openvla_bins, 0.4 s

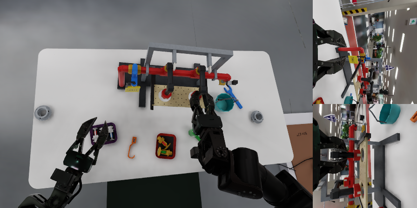R 160 -41 702, -2 -78 62, -99 -9 -14, 18. L -192 61 653, 34 -85 40, 92 39 6, 30. Camera 850, 16 -25 -95

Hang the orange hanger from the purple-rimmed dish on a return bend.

128 130 127 128 128 127 83 136 142 153 66 117 60 83
